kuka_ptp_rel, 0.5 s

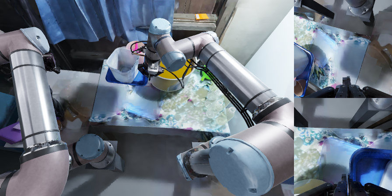R joints 114 -97 104 -100 -82 28, 345 36 297, 1 15 -99, 5 99 15, 5. L joints 113 -114 101 -79 -114 7, 288 448 422, 21 -36 -91, -23 88 -41, 0. Camera -163 18 969, 50 3 -87, 2 -100 -2

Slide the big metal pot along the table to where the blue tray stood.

R: PTP_REL {A1 6.15, A2 1.40, A3 -0.98, A4 -0.92, A5 -0.34, A6 4.40}
R: GRIP(0.0)
L: GRIP(0.5)
